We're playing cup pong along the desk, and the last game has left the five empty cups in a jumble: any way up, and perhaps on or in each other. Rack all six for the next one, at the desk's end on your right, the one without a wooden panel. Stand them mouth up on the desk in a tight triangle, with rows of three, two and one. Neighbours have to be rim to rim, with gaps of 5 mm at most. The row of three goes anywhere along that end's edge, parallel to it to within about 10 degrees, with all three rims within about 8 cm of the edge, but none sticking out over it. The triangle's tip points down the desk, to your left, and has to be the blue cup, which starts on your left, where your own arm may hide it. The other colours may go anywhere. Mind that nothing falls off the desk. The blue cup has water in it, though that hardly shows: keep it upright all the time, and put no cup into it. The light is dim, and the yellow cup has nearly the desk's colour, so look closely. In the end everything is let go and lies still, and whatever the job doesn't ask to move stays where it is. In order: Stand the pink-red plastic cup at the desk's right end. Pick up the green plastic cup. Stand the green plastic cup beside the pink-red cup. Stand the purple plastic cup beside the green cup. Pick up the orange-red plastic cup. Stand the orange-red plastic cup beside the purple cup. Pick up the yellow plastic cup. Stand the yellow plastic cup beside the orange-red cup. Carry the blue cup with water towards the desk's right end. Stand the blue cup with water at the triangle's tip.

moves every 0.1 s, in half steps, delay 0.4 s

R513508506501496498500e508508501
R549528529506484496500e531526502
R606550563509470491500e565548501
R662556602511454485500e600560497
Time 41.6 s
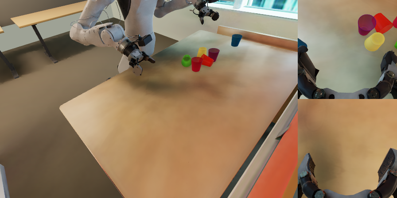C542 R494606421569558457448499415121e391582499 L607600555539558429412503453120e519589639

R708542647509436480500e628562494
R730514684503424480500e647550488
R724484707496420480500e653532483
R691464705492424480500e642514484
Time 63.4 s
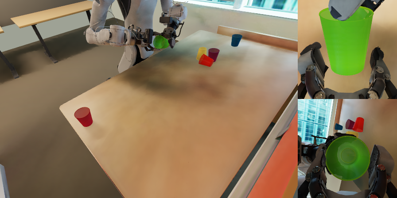C542 R512594472596527512481588456080e402595524 L514603480456549425416508554084e535597603

R494498492 L508506513
R496498494e487492487 L507504511
R497500497e487492487 L505504510e519494513
R496504499 L507502511e523494514
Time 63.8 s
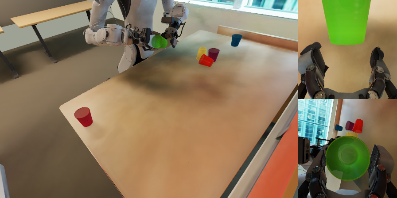C542 R510592469596527512481588456080e402595521 L516605484456549425416508554084e539596607

R498504499 L507504511
R500504500 L504500506
hold
hold
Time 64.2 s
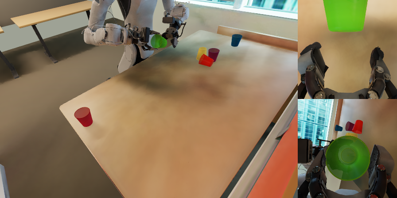C542 R509591468596527512481588456080e400594520 L518606486456549425416507554084e541596610

hold
hold
R489514482499504504490e496498499
R461550434491518514490e487492502
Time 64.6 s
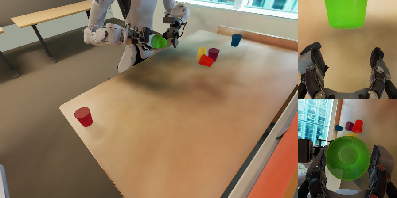C542 R509591468596527512481588456080e400593519 L518606487456549425416508554084e542595611

R412594372482536530490e475486506
R353626329475550544490e463478509
R289634305470556553490e457472509
R233624308467556563490e453466510
R324568389481534538490e471478505
R307548408480530540490e470476507
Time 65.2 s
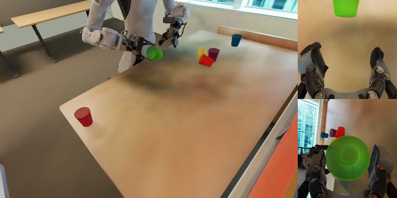C542 R497604450591541492461579453080e397592520 L518606487456549425416507554084e542595611

R238544394473536556490e464470507
R301530427483528539490e473478506
R320508453486522535490e477478505
R291498451484522543490e473474504
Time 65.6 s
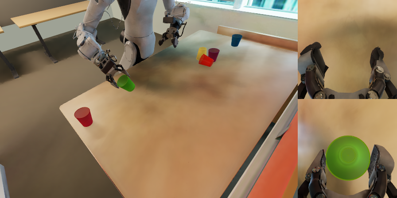C542 R455624418564563457424549459080e389586521 L518606487456549425416507554084e542595611

R286492460486522542490e474474502
R373490483492512525490e485484501
R449494496497506509490e493494502
R490498499
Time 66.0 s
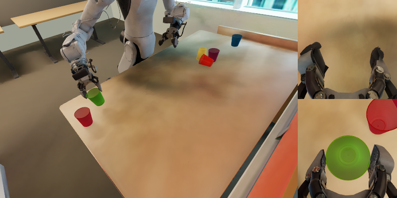C542 R412629403533571437406517470080e384582522 L518606487456549425416507554084e542595611

hold
hold
hold
hold
